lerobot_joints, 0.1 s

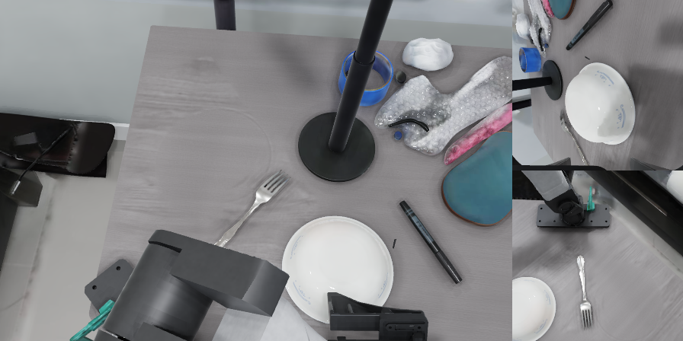R joints -66 105 69 -72 -42 -33, 176 -162 86, 52 48 -71, -44 -56 -70, 66. Camera 35 -182 791, 27 30 -92, 75 -66 0
{"j1.pos": -66.3, "j2.pos": 104.7, "j3.pos": 69.2, "j4.pos": -72.5, "j5.pos": -42.1, "j6.pos": -32.7, "grip.pos": 90}

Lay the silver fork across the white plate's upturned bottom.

{"j1.pos": -58.8, "j2.pos": 91.8, "j3.pos": 59.4, "j4.pos": -68.2, "j5.pos": -36.6, "j6.pos": -32.2, "grip.pos": 83}
